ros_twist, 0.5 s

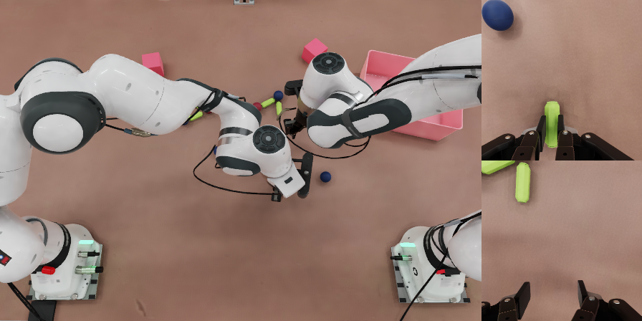R 357 -182 68, -2 -1 -100, 17 -99 1, 59. L 189 -112 27, -3 -19 -98, -98 19 0, 17. Camera -107 9 1032, 36 1 -93, 1 -100 0

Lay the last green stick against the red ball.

right_twist: {linear: {x: -0.098, y: -0.053, z: 0.005}, angular: {x: 0.01, y: 0.00, z: 0.09}}
right_gripper: {position: 0.060}
left_twist: {linear: {x: 0.055, y: 0.044, z: 0.063}, angular: {x: -0.01, y: 0.00, z: -0.07}}
left_gripper: {position: 0.000}
